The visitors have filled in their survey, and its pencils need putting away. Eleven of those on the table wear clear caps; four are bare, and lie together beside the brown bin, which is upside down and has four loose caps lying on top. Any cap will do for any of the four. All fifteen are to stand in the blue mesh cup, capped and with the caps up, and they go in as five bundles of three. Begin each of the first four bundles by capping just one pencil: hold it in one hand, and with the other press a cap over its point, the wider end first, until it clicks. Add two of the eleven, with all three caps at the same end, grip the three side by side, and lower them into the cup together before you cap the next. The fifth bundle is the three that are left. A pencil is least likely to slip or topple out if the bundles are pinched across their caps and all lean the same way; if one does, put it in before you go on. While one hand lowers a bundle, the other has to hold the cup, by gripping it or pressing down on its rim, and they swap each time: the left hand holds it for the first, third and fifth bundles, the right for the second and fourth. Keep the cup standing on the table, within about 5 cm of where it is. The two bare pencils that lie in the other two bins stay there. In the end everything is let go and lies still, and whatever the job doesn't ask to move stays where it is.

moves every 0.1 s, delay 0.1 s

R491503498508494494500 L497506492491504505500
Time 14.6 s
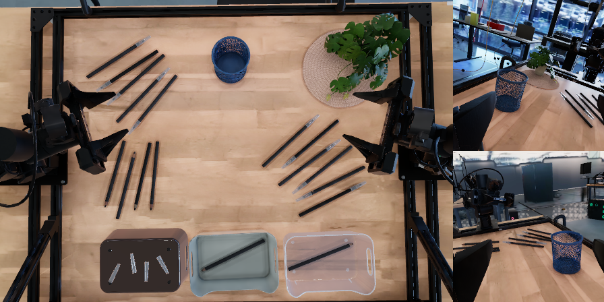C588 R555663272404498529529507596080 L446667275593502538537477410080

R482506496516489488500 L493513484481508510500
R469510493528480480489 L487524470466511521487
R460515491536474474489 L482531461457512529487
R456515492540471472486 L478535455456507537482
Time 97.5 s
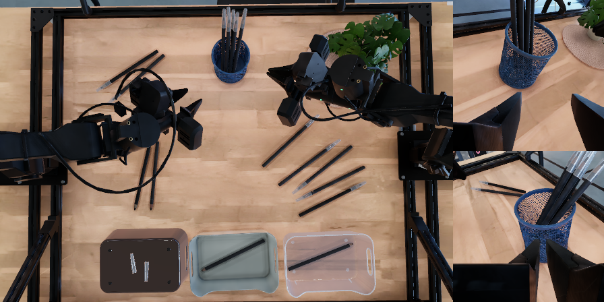C588 R519683291423553536553521582006 L477683279566559547573465441038

R491498435461522495506 L462524443472504515500
R490498434461521495510 L462524443474501518494
R490498433461521495507 L461523444476498520494
R490498433462520494510 L460523443479495523495
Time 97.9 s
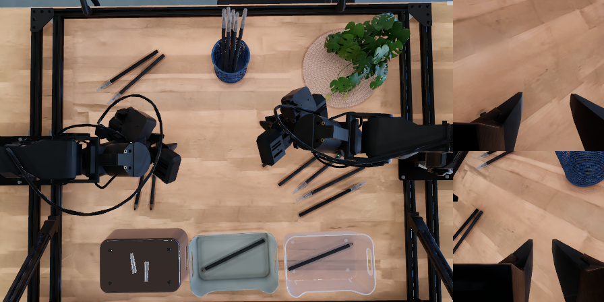C588 R516682265437575523575550542018 L462692256549585519581464453033

R491498433462520494507 L461522444481493524500
R493498448470516496507 L460522444485490526500
R494498462478512497500 L460522444489488528500
R497500482490506498500 L468517455493490523500
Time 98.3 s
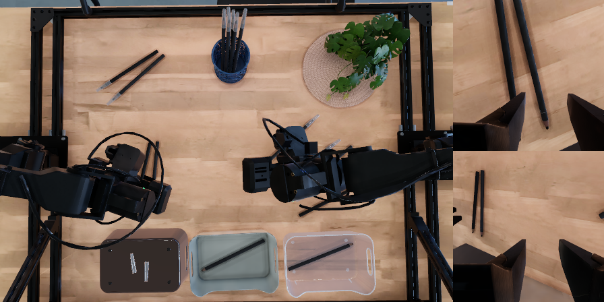C588 R513681243446584502584554499027 L445702231510599502596491473032

R499500494497502499500 L477512468497492516500
L489506486499496508500
L497502495500499503500
hold
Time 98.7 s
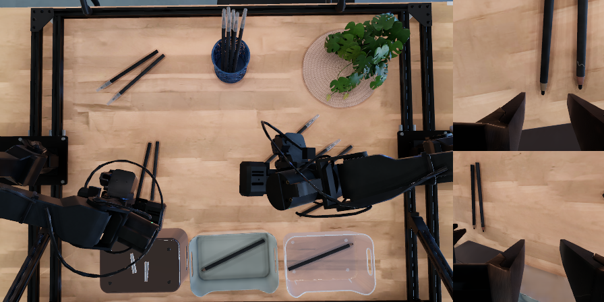C588 R513681242446584501584554498027 L441704225500600500598500478032

hold
hold
hold
L501507504500499500493
L501513508500499500493
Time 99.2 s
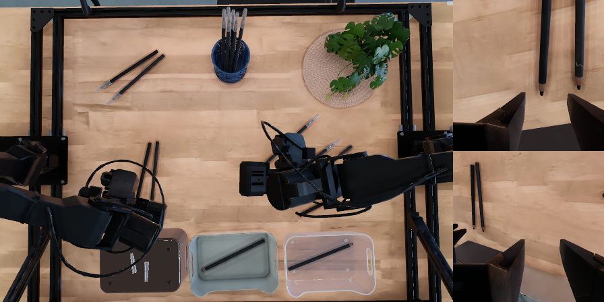C588 R513681242446584501584554498027 L441705225500600500598500478030

L501522509500500500492
L501527508
L500520505
L500510501
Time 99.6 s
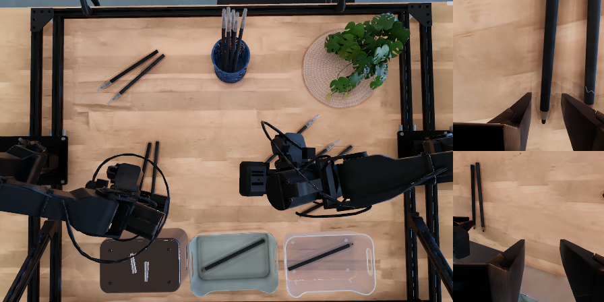C588 R513681242446584501584554498027 L442714228501600500598499478022

L499503500500500500478
L499501500500500500478
L500500500500500500489
L500500500500500500493
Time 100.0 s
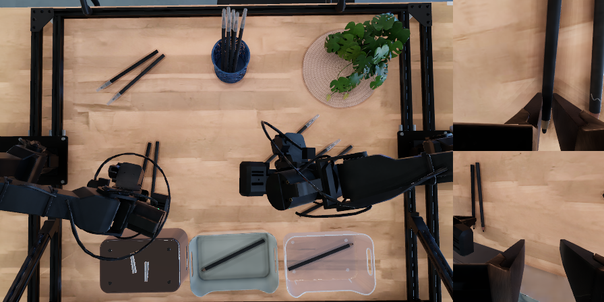C588 R513681242446584501584554498027 L441714228500600500598500478007

L500500500500500500493
L500500500500500500493
L503488501500502500493
L506476503500504499493
L518475507499524491493
L528481511498544484493
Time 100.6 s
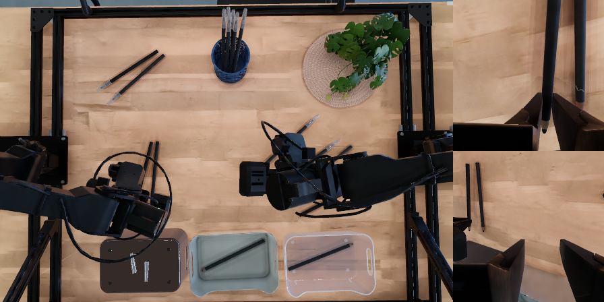C588 R513681242446584501584554498027 L446707230507600498591493459007

L536485513502554480493
L537487514505552479493
L536488514510550478493
L537488514513551477493
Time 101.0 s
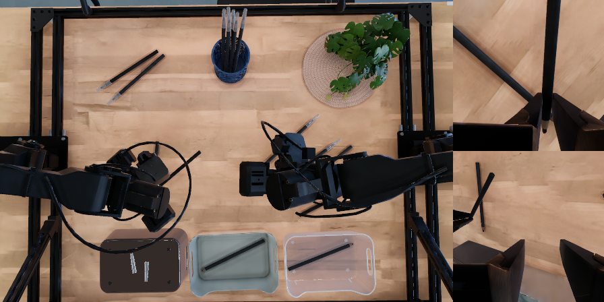C588 R513681242446584501584554498027 L458702236529595492544480413007

L536487513518549477493
L537487515521547476493
L536487514526544476493
L535487515529542476493
